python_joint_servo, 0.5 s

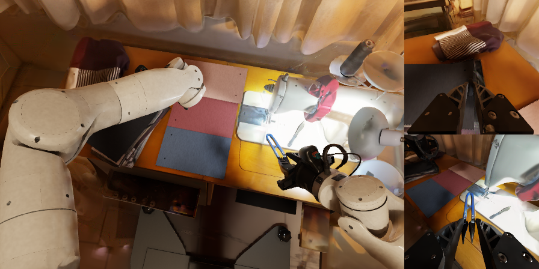R joints -84 -14 56 -133 73 33 -21, 370 -153 97, 59 39 -71, 56 -83 0, 26. L joints 1 -67 31 -68 -159 -30 75, 549 267 53, 30 57 -76, 89 -46 1, 9. Camera 117 32 800, 39 5 -92, 11 -99 -1
right.servo_j([-1.464, -0.246, 0.972, -2.327, 1.277, 0.568, -0.366])
right.gripper.move(0.026)
left.servo_j([0.017, -1.176, 0.548, -1.184, -2.773, -0.521, 1.310])
left.gripper.move(0.009)

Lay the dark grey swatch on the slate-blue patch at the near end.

right.gripper.move(0.000)
left.servo_j([0.010, -1.173, 0.545, -1.191, -2.776, -0.517, 1.314])
left.gripper.move(0.000)
